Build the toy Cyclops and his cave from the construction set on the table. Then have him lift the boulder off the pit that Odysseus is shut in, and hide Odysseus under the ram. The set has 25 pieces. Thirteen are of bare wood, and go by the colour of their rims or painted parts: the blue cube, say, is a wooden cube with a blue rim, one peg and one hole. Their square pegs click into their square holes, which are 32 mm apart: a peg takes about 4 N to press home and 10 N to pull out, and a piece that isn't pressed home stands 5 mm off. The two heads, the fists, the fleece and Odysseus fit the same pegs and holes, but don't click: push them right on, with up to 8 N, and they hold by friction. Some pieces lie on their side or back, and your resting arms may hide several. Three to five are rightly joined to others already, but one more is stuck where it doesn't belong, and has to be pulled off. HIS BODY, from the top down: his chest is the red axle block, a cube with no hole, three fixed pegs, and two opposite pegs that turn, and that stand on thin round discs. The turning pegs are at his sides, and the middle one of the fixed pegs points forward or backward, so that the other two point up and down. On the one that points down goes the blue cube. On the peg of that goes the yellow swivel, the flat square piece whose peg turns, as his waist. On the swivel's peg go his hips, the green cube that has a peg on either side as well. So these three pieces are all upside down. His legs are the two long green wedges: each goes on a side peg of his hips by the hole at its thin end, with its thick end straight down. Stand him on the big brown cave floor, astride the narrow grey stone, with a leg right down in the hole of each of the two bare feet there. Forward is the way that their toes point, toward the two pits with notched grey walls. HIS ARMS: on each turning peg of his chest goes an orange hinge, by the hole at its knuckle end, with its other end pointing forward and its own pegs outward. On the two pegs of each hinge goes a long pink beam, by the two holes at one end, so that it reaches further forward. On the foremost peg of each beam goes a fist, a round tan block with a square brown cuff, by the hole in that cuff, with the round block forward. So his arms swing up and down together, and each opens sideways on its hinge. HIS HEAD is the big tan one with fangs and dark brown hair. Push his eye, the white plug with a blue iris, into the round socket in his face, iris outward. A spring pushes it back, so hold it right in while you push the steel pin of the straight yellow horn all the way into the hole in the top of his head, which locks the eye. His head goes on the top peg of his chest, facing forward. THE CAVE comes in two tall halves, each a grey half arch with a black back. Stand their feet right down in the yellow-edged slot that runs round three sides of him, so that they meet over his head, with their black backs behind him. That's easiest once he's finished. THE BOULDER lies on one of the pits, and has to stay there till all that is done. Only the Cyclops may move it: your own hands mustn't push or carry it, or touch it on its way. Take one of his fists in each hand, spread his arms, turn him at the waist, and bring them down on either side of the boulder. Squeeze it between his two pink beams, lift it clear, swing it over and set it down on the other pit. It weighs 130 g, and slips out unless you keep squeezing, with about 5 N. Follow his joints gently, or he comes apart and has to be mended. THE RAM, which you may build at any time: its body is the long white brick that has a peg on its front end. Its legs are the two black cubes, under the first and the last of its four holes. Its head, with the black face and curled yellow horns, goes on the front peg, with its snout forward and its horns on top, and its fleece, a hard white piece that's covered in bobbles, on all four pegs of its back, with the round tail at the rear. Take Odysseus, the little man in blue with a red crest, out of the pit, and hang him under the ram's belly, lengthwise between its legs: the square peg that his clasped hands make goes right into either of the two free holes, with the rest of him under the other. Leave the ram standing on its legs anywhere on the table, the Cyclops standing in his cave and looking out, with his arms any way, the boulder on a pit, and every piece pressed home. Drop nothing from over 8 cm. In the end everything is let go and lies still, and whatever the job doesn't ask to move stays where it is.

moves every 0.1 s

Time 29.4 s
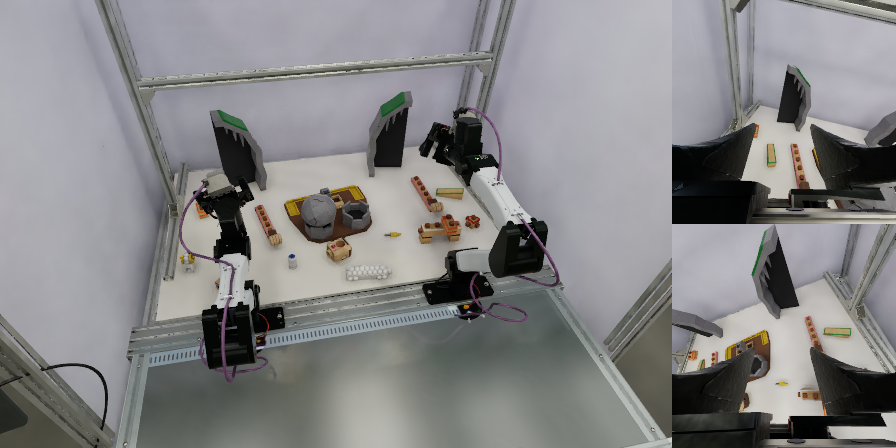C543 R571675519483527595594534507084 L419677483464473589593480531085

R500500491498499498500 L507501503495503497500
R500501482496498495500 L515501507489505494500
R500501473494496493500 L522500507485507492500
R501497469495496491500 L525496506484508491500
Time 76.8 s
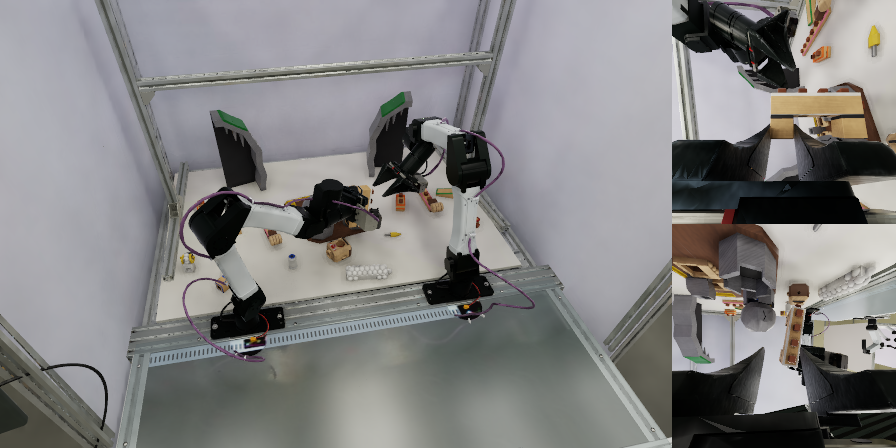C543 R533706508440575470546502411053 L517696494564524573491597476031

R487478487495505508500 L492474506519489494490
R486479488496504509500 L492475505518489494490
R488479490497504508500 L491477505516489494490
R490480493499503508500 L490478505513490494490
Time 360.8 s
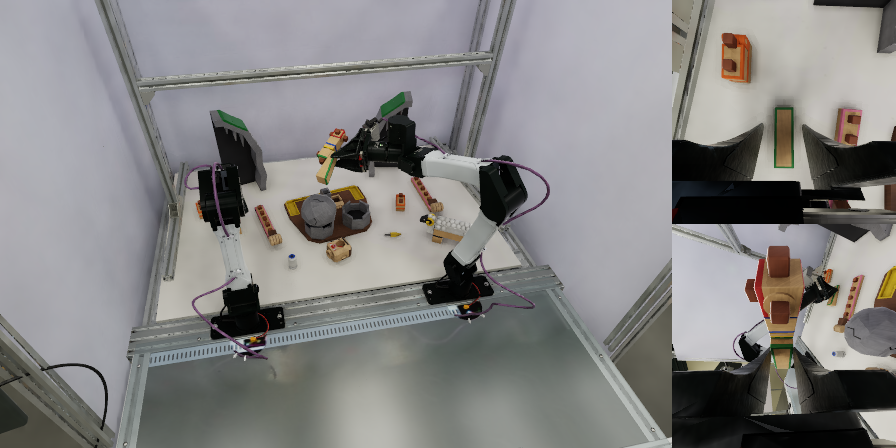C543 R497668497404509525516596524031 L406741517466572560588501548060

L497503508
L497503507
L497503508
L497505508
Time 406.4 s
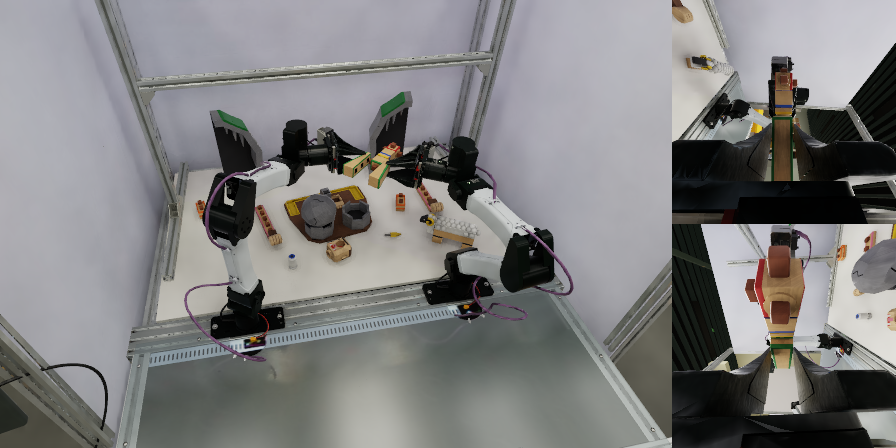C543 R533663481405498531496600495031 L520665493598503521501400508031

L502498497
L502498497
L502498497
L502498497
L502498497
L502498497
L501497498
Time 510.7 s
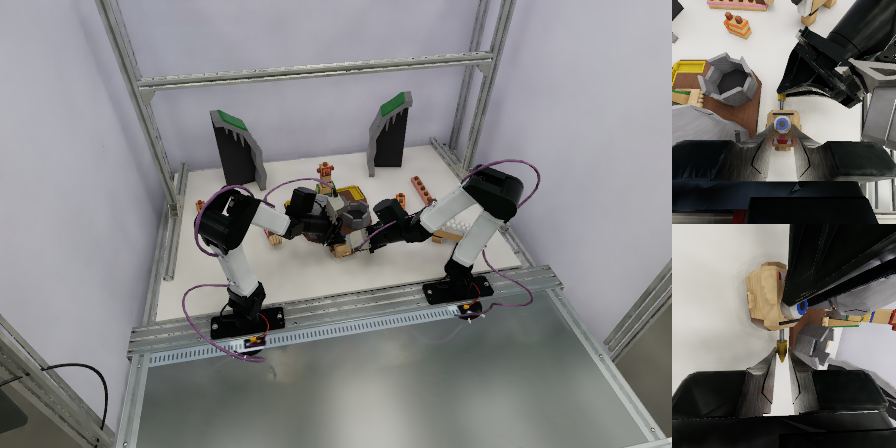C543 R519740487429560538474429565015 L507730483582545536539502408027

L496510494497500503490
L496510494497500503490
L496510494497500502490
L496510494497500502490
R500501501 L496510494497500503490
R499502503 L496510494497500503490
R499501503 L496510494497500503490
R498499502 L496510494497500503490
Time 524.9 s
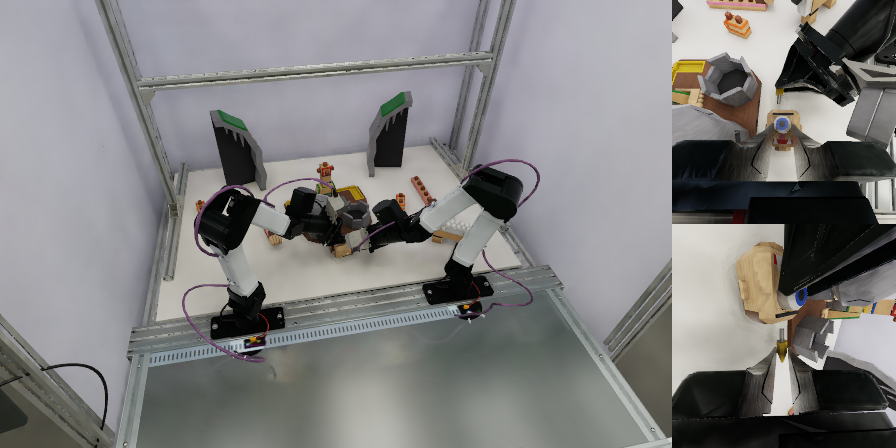C543 R521741489434561544476427564015 L507730483582545535539502408027

L496510494497500502490
L496510494497500503490
R498501496500498499490 L496510494497500503490
R495501492500497499490 L496509494497500502490
R494501490500496499490 L496510494497500503490
R495501491499496499490 L496510494497500503490
R496501493499497499490 L496509494497500502490
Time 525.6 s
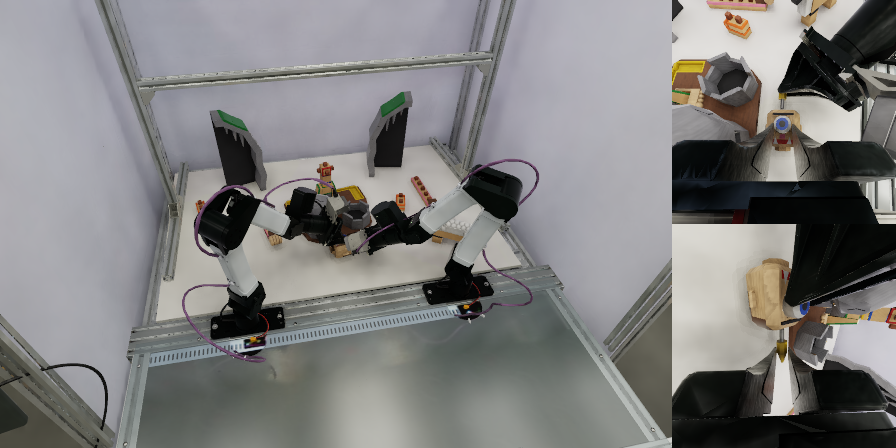C543 R520740487433561542473427563015 L507730483582545535539502408027

R496501493499497499490 L496509494497500502490
R494501490499496499490 L496510494497500503490
R495501491499496499490 L496510494497500503490
R497501494 L496510494497500503490
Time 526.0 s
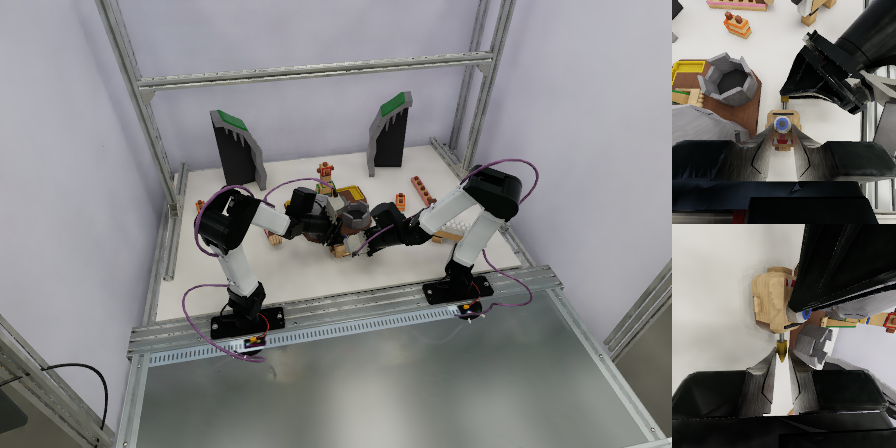C543 R519740485432561541472427562015 L507730483582545535539502408027

R498501495 L496509494497500502490
R498501495 L496509494497500502490
R498501495 L496510494497500502490
R498501495 L496510494497500503490
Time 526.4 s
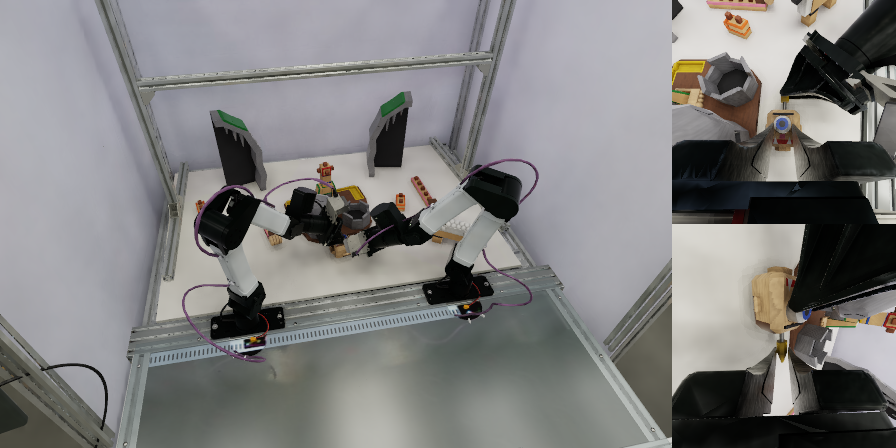C543 R519740485432561541472427562015 L507730483582545535539502408027

R497501495 L496509494497500503490
R498501496 L496510494497500502490
R497501496 L496510494497500502490
R497501496 L496510494497500503490
R497501496 L496510494497500503490
R497501496 L496510494497500503490
R497501496 L496509494497500502490
R497501496 L496509494497500502490
R495500498496499502490 L496509494497500503490
R494499500493500505490 L496510494497500503490
R493499500493500505490 L496510494497500502490
R491499499493500505490 L496510494497500502490
R488498497495499504490 L496510494497500503490
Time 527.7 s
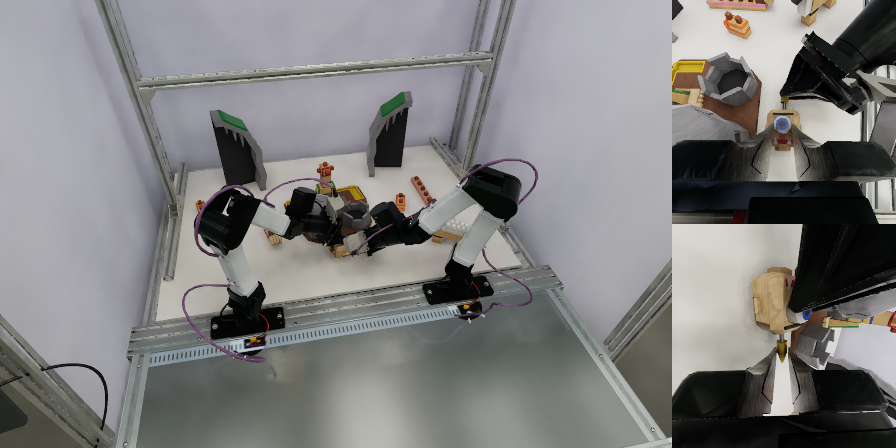C543 R518741485432561540473428564015 L507730483582545535539502408027

R489498498496499504490 L496510494497500503490
R492498498497499503490 L496510494497500503490
R495498499498500503490 L496510494497500502490
R496498499498501503490 L496510494497500503490
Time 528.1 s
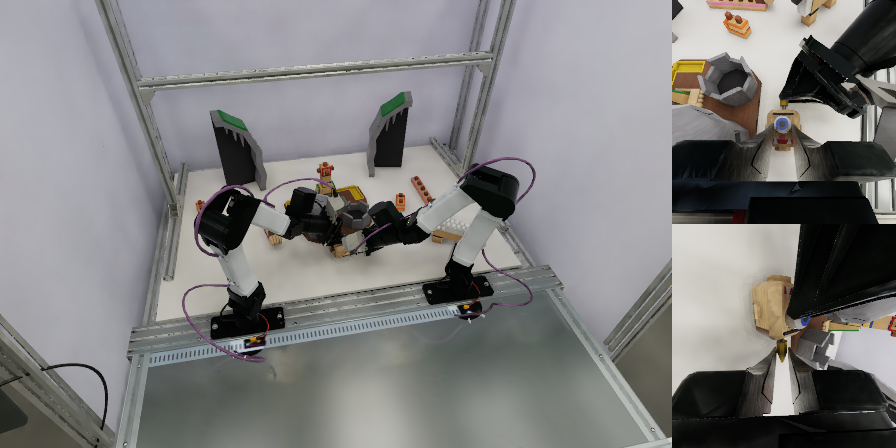C543 R517741485431561538473429565015 L507730483582545535539502408027

R496498499498501503490 L496510494497500503490
R496498499498501502490 L496510494497500502490
R496498500498501502490 L496509494497500502490
R496498500 L496510494497500503490
R497498500 L496510494497500503490
R497498500 L496510494497500503490
R497498500 L496509494497500502490
R497498500 L496510494497500503490
R497498500 L496509494497500503490
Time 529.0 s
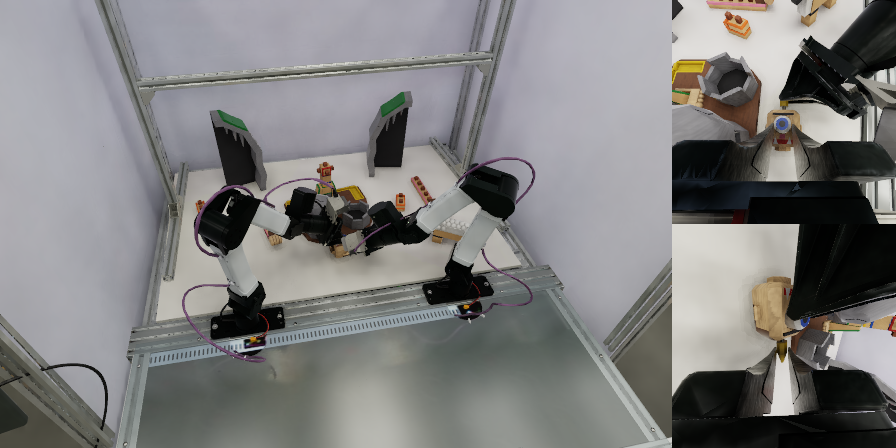C543 R517741485431561538473429566015 L507730483582545535539502408027

R495499499 L496509494497500503490
R493499498498501501490 L496510494497500503490
R492499498 L496510494497500503490
R492499498 L496509494497500502490
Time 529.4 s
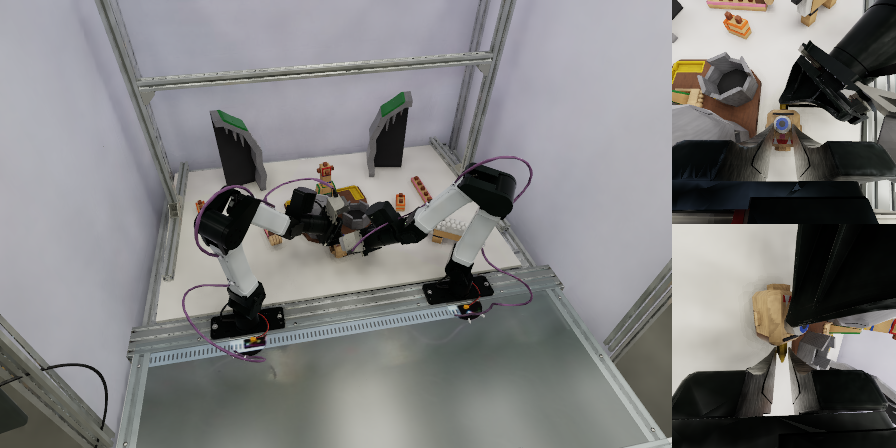C543 R515741484431562537473430567015 L507730483582545535539502408027

R494499499 L496510494497500503490
R495499499 L496510494497500503490
R495499499 L496509494497500503490
R495499499 L496510494497500503490
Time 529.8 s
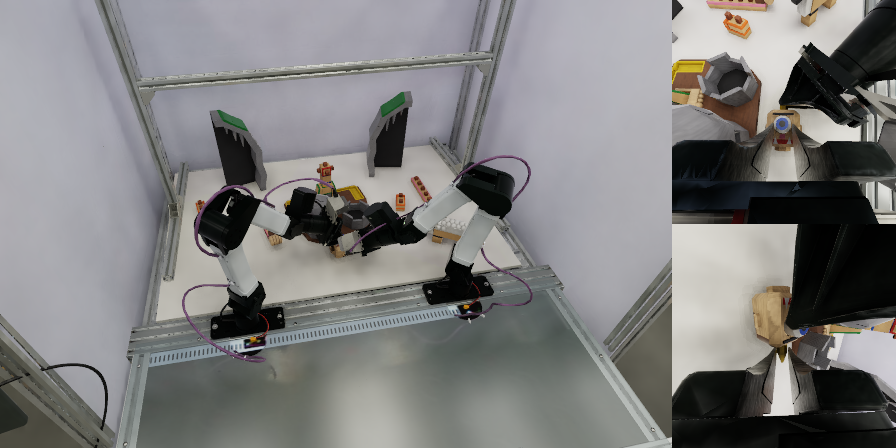C543 R514741484431562538474430567015 L507730483582545535539502408027

R495499499 L496510494497500503490
R495499499 L496510494497500503490
R495499499 L496509494497500502490
R495499499 L496509494497500503490
R495498499 L496509494497500503490
R495498499 L496509494497500503490
R495499499 L496510494497500503490
R495499499 L496510494497500503490
R495498499 L496509494497500503490
R495498499 L496509494497500503490
R495498499 L496510494497500503490
R496499499 L497507496498500502490
R497499499 L498505497
R498500500500500501490 L498503499499500501490
R498500500 L498503499
R498500500 L498503499
R498500500 L498503499
R498500500 L499503499
L499503499
L499503499
L499503499
L499503499
L499503499
L499503499
L499503499
L499503499
L499503499
L499503499
L499503499
L499503499499500501514
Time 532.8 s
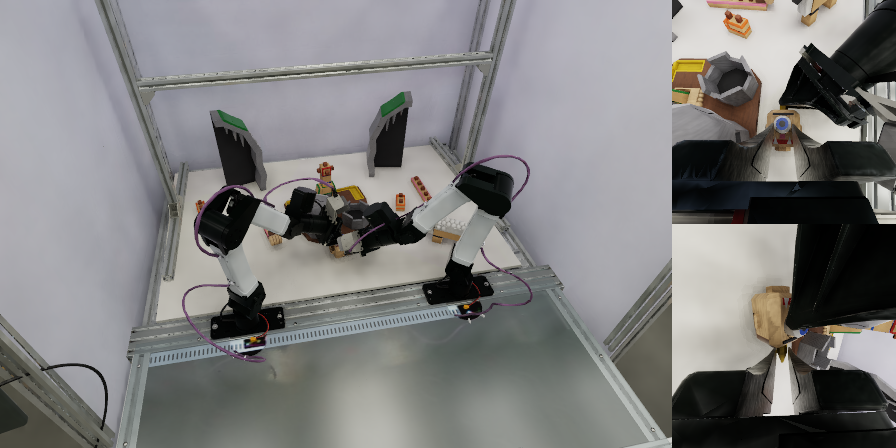C543 R514741484432562539474430567015 L507730483582546535539502408027

L499503499499500501511
L499503499499500501510
L501499498
L502499498
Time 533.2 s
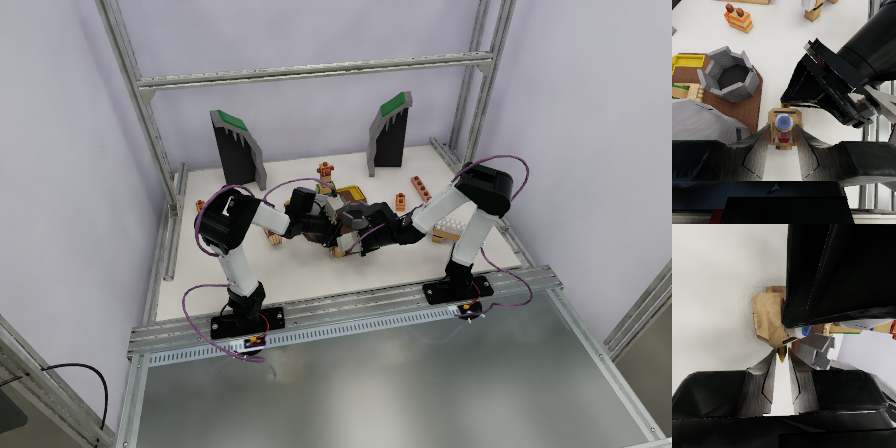C543 R514741484432562539475430567015 L506731484580547536540501409037

L502499498
L502499498
L502499498
L502499498
L502499498
L502499498
L502499498
L502499498
L502499498
L502499498
L502499498
L502499498
L502499498
L502499498
R500500500500500500514 L502499498
R500499500500500500512 L502499498
R500500500500500500511 L502499498
R502498503 L502499498
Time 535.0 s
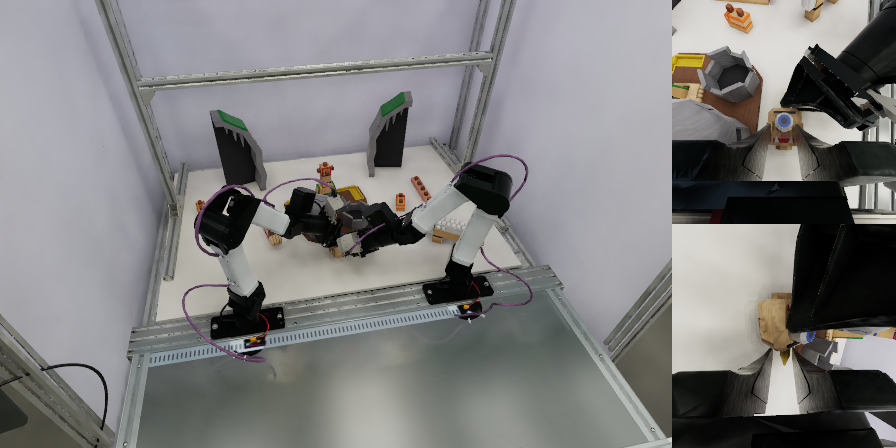C543 R513742482430562534473432568027 L506732484580547536540501409037

R504497506503503499500 L502499498
R505497507503504499500 L502499498
R505497507503503498500 L502499498
R505497507503503498500 L502499498
R505497507503504499500 L502499498
R505497507503503498500 L502499498
R505497507503503498500 L502499498
R505497507503503498500 L502499498
R505497507503503498500 L502499498
R505497507503503498500 L502499498
R505497506503503498500 L502499498
R504497506503503499500 L502499498
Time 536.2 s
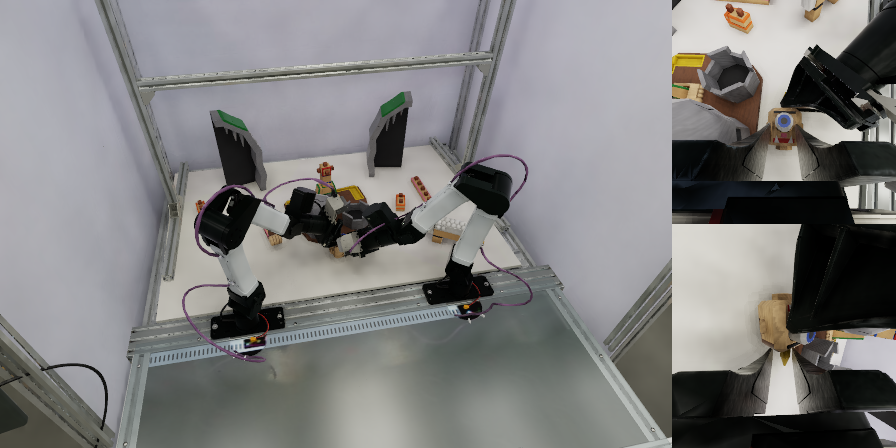C543 R512742482430562534473432568027 L506732484580547536540501409037

R504497505503503499500 L502499498
R504497505503503499500 L502499498
R504497505503503499500 L502499498
R504497506503503499500 L502499498
R504497506503503499500 L502499498
R504497505503503499500 L502499498
R504497505503503499500 L502499498
R504497506503503499500 L502499498
R504497506503503499500 L502499498
R513491506503503499500 L497491497
R522485506503503499500 L492482495
R528479507502503501500 L489475494500501501500
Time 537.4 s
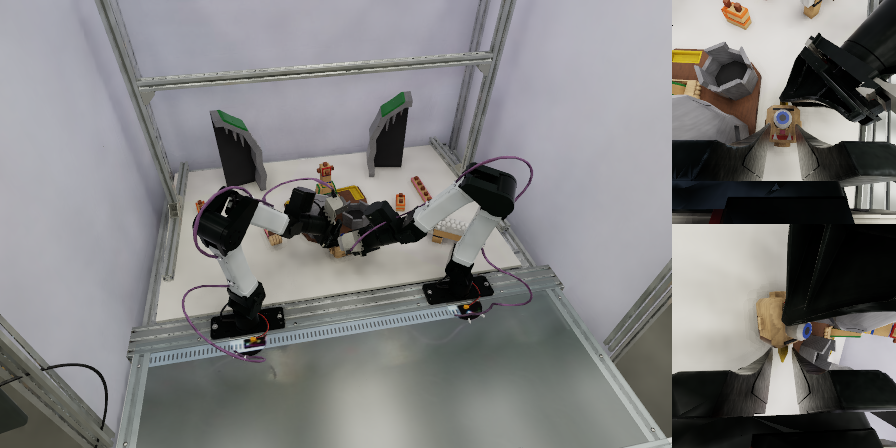C543 R514738482429561535475431568027 L504732482579550535541499409037

R533478508501503501500 L489467496501501501500
R535486510496503502523 L495462500502502502540
R534494509493503502523 L502456505504503502540
R530494512489502506516 L510448513508503502537
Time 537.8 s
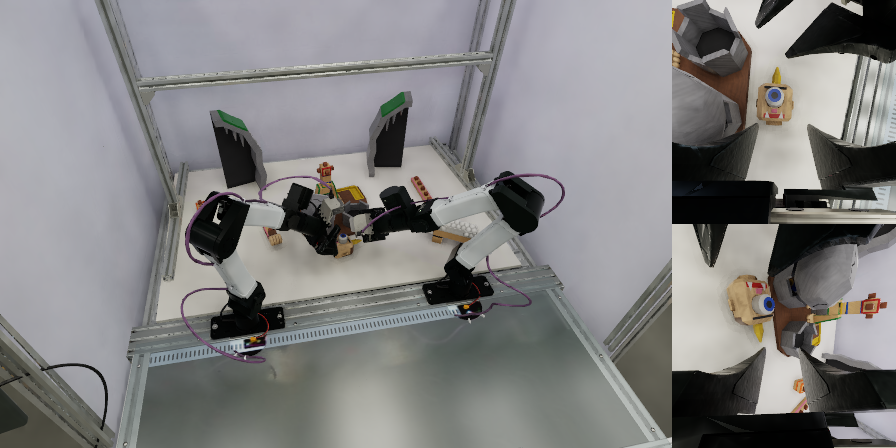C543 R520727488425554538486430570049 L498732476573563528542491410077

R526492512487502510500 L514444518510503503509
R522488513486501514500 L516444518510504505506
R517483513485501517500 L517447516509504506500
R512478512485500519500 L517453515507504508500
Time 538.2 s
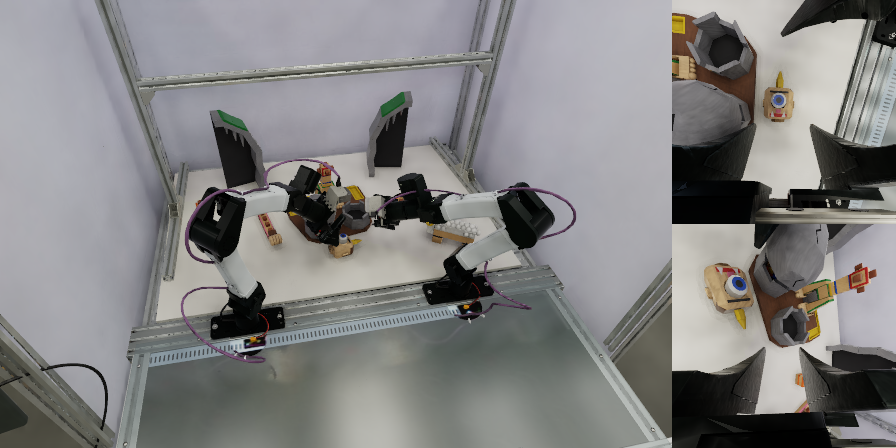C543 R528723495420547537500438579049 L499723478565572525542493410084

R509473513485500521500 L515457514505504510500
R506467515485500523500 L515457515505504510500
R506464516486500524500 L515456515505504510500
R506463518486501524500 L515461514504504510500
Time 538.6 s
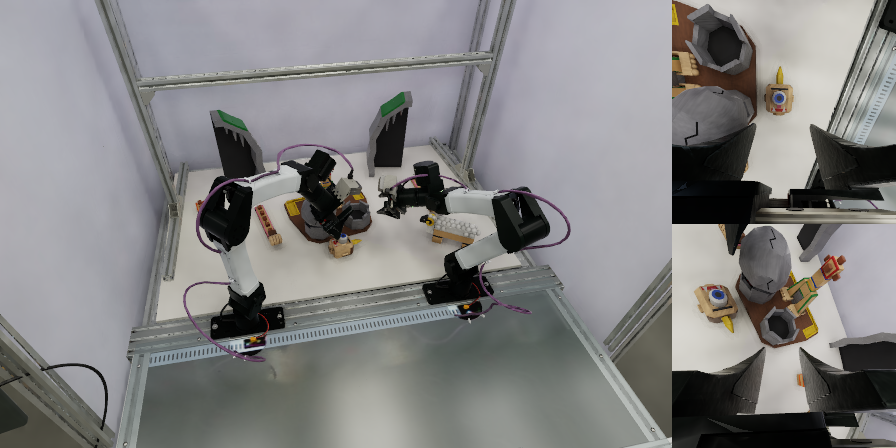C543 R532716501414537535513450586049 L499718479553583518541494409084

R506464518486501524500 L515466513504503511500
R506464519486501524500 L516478512503503512500
R507463520487501524500 L516487512502503513500
R507463520488501523500 L516496513501503513500
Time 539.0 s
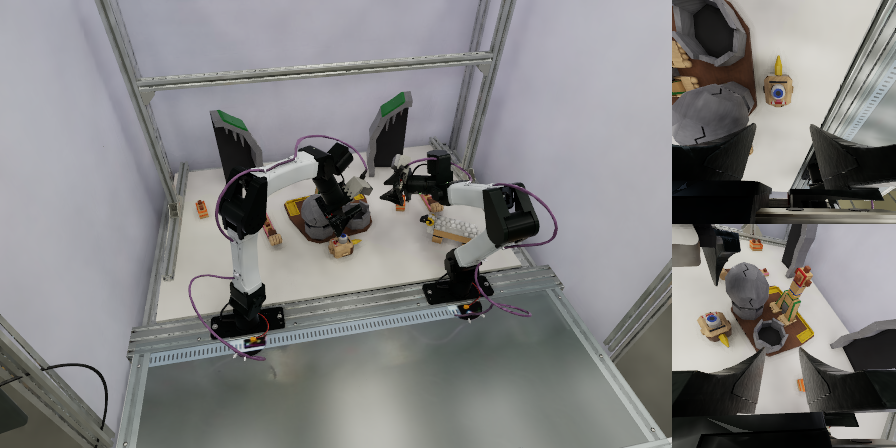C543 R535707508409523535527467591049 L500716479535593510540494409084

R508463520488502523500 L517501515501503513500
R508463519489502522500 L518505515502503513500
R509464519489502521500 L520506515502503513500
R509466518490502519500 L521507515503503510500
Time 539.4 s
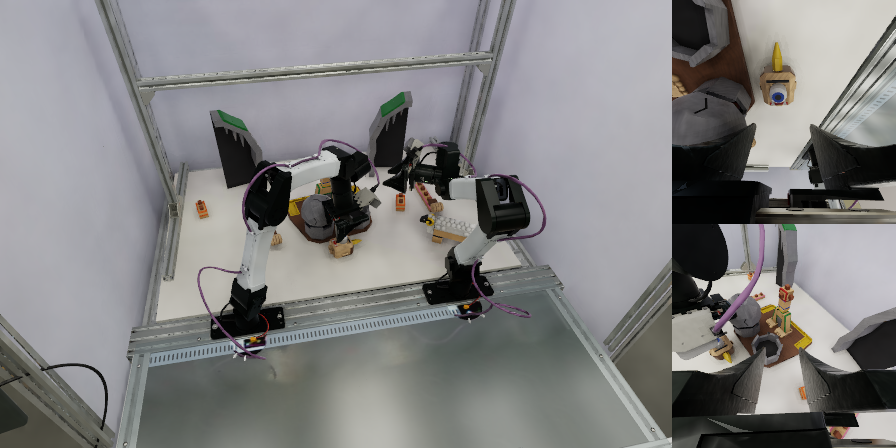C543 R538697515407506536535488593049 L501724479509600498538495408084

R508470516492502517500 L520506515504501507500
R507475513493502514500 L519503514505500503500
R505482509496502510500 L519499515507500498500
R504487506498502506500 L522497515509500495500
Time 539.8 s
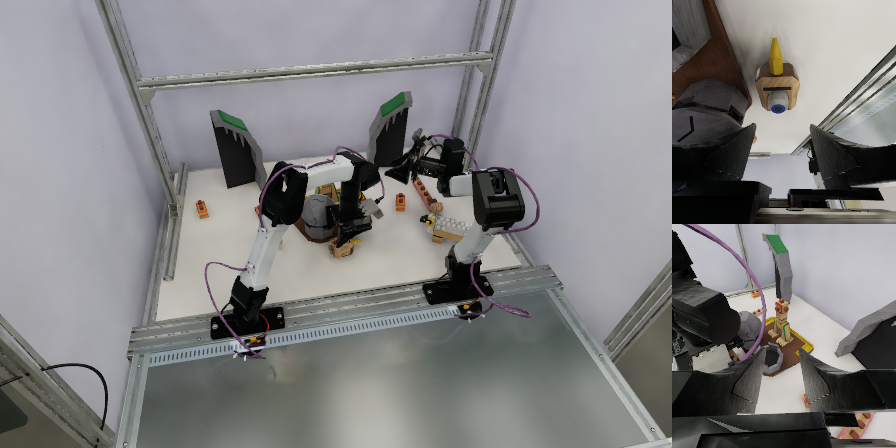C543 R539691518407498536536499593049 L500730479494600492538495407084

R503491504500502503500 L523496515510500492500
R503494504500503502500 L525497515510500491500
R504496505500503501500 L526499515509501491500
R504497506500503501500 L525502516508501491500
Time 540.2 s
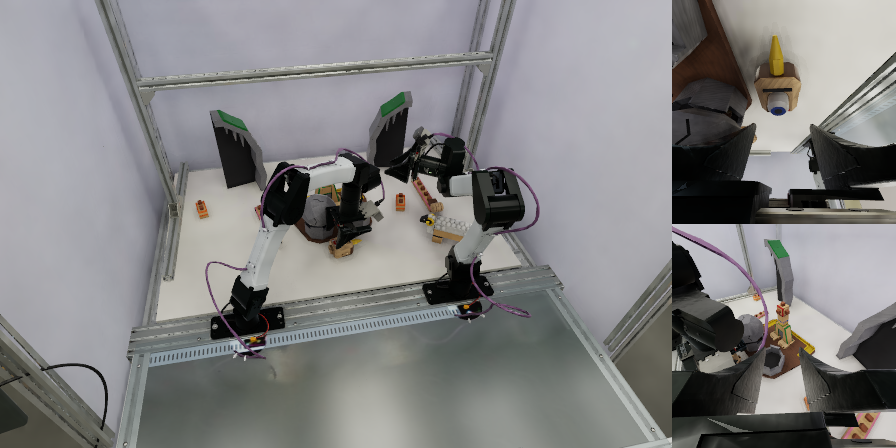C543 R539690518407496536536500593049 L499731479492599492538496407084

R504497506501503501500 L526502516508501491500
R504497506501503500500 L526499516509501490500
R504498506501504500500 L526495516510501489500
R504499506500504500500 L526493517511500489500
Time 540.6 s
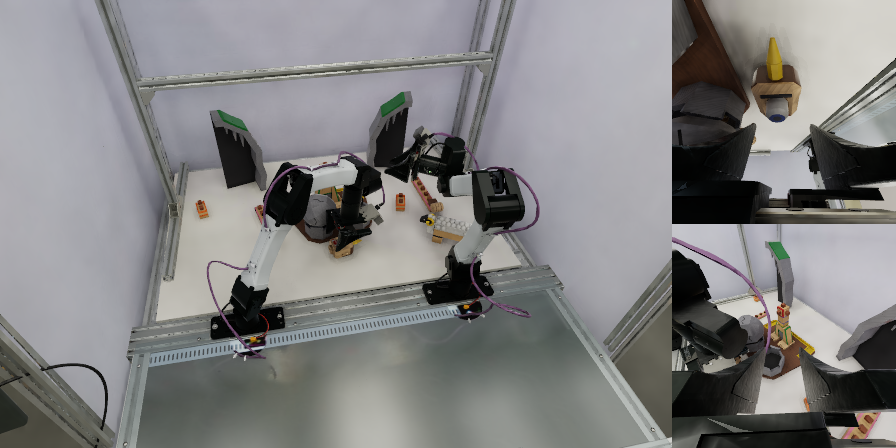C543 R539689518406496535535500594049 L499733479489599490537495407084

R504500506500504500500 L526493517511500489500
R504500506500503500500 L526493517510500488500
R504500505500503500500 L527493517510501488500
R504500505500503500500 L527493517510501488500
R504500506500504500500 L527493517510501488500
R504500506500504500500 L527493517510501488500
R504500506500504500500 L527493517510501488500
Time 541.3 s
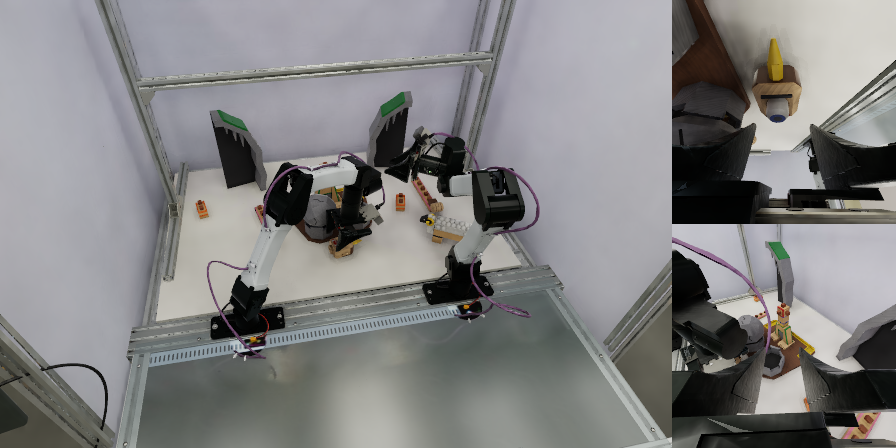C543 R539689518406496535535500594049 L499733479489599491537496407084

R504500506500504500500 L526493516510500488500
R504500506500504500500 L523493515509500489500
R504500505500503500500 L517494512507500491500
R504500505500503500500 L513493510506499493500
